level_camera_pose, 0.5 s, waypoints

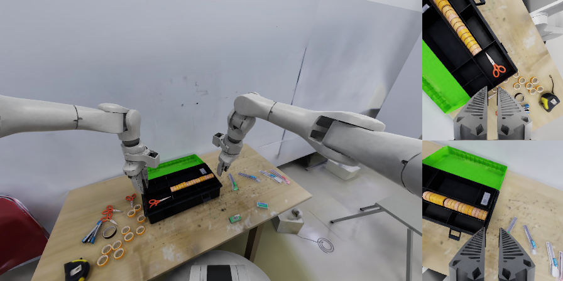R 54 533 602, -15 95 26, 71 -8 70, 38. L -310 534 494, -6 100 0, -15 0 -99, 26. Base. Camera 672, 0 50 86, 100 1 0
R514633400485595526571492570038 L423633374494600500485500401026 B500500500

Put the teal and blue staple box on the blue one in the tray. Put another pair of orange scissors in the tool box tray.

R545644385494599511543493590043 L405633381495600507432502426031
